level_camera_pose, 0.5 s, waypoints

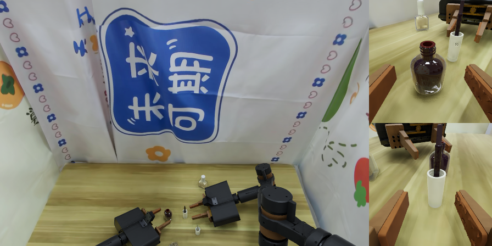R 15 853 457, -95 26 -17, -18 0 98, 35. L -98 848 437, 76 26 60, 62 1 -78, 52. Camera 887, -2 68 74, 100 2 0
R504713364405526483482500598035 L476712359576526560562501422052

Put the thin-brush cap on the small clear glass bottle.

R518712352405526482482500598040 L474710332586526544545500411052
